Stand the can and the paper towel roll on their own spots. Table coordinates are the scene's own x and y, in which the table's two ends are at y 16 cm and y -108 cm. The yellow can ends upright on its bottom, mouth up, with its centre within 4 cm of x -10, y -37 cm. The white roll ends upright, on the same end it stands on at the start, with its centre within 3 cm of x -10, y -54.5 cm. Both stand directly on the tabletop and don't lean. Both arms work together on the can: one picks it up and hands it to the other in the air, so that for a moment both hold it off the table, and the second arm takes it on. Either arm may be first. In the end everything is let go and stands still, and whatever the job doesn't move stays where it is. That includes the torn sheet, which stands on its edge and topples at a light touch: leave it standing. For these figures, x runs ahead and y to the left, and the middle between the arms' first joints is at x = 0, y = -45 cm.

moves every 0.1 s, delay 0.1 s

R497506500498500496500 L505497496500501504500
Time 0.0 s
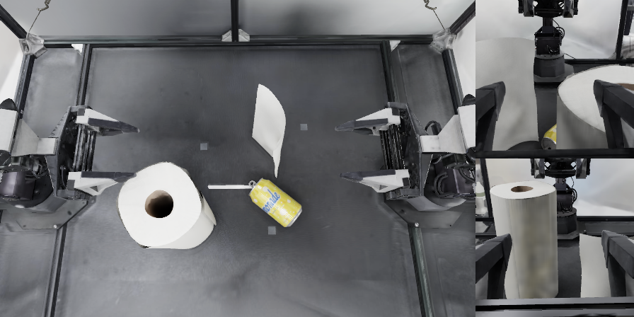C574 R539620287400495495496499600070 L457623286600495504504500400069

R494512501496500491500 L510494493500503509500
R490520501493500486500 L515489487500504514500
R488522501490501483500 L517487485500505518500
R488523500490502481500 L516488483499505519500
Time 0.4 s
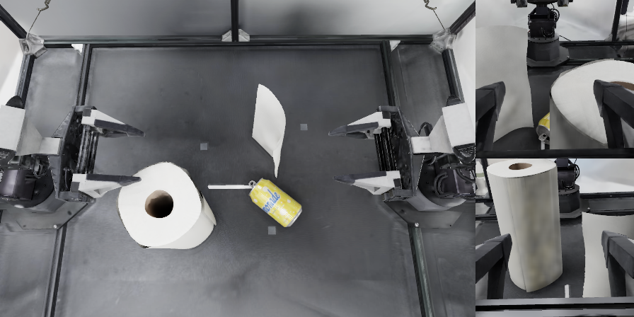C574 R537628287401511495496505600070 L461621283599512501501500400069

R489522500490502481500 L514490482499505520500
R490522498489503481500 L511492483501504520500
R490522497490504481500 L509493482501504520500
R491522495491504481500 L507492483502503520500
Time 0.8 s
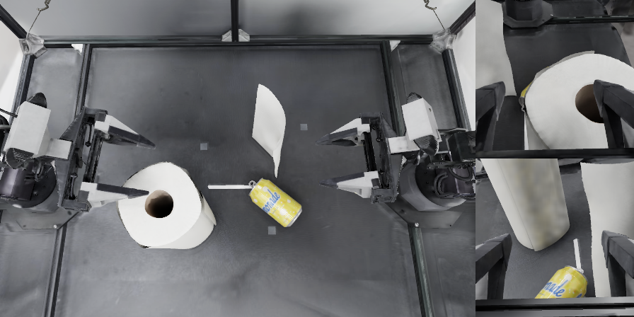C574 R534639287407536495502519598070 L465620277593537495495498400069

R492521494494504481500 L505492483502503520500
R493520493495504481500 L502492483502502520500
R494520492495505481500 L500493483502502519500
R495520490495507481500 L498492482502502519500
